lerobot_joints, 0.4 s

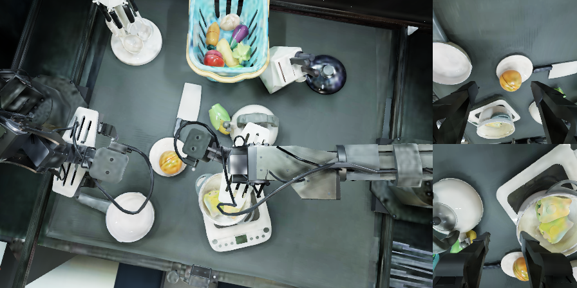R joints 8 14 1 -5 71 23, -54 -39 129, 8 7 -100, -98 21 -6, 38. L joints -28 -25 41 11 61 -26, -80 230 154, 7 -27 -96, 99 -10 9, 64. Camera -114 1 719, 17 3 -99, 18 -98 0
{"right_j1.pos": 8.1, "right_j2.pos": 14.5, "right_j3.pos": 0.7, "right_j4.pos": -4.7, "right_j5.pos": 70.6, "right_j6.pos": 22.8, "right_grip.pos": 59, "left_j1.pos": -27.5, "left_j2.pos": -24.9, "left_j3.pos": 41.2, "left_j4.pos": 11.4, "left_j5.pos": 61.2, "left_j6.pos": -26.1, "left_grip.pos": 100}

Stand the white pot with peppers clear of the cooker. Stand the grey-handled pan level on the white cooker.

{"right_j1.pos": 7.6, "right_j2.pos": 19.1, "right_j3.pos": -5.7, "right_j4.pos": 0.2, "right_j5.pos": 75.2, "right_j6.pos": 20.7, "right_grip.pos": 50, "left_j1.pos": -42.0, "left_j2.pos": -12.9, "left_j3.pos": 37.8, "left_j4.pos": 3.9, "left_j5.pos": 61.3, "left_j6.pos": -35.8, "left_grip.pos": 82}
